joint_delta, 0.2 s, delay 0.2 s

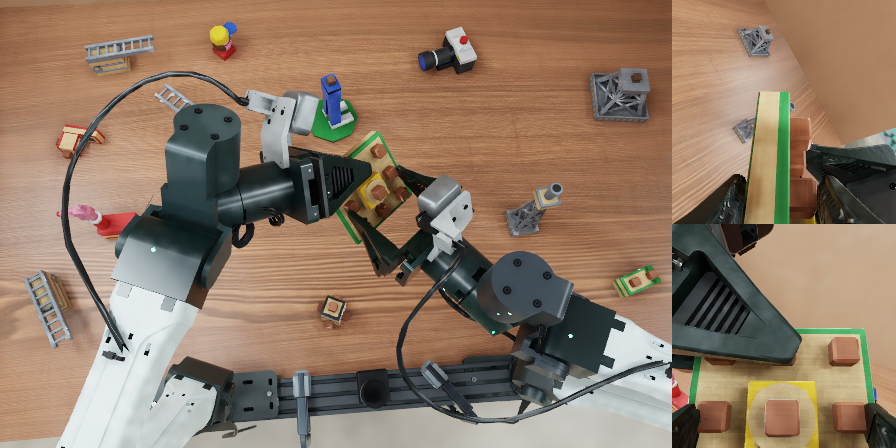R joints 61 44 36 6 21 4, 205 -10 322, 76 64 -2, 64 -76 -7, 77. L joints -22 61 63 -31 45 -30, 236 21 336, 33 -87 -36, -50 -48 72, 27. Camera -4 50 883, 31 -1 -95, -7 -100 -1

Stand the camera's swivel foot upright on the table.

R500501507494500500484 L500500500500502500537
